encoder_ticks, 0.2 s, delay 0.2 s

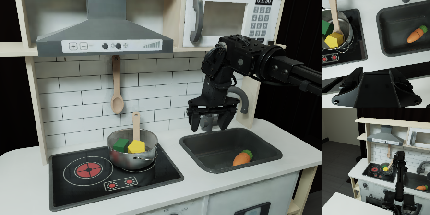R joints 6 -18 11 -5 82 19, 256 12 140, 27 -6 -96, -22 -97 0, 49. Camera -104 294 353, 83 -41 -38, -42 -90 4
2116,1842,2172,1988,2986,2263,49

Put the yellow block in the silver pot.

2109,1839,2174,1995,2995,2260,50
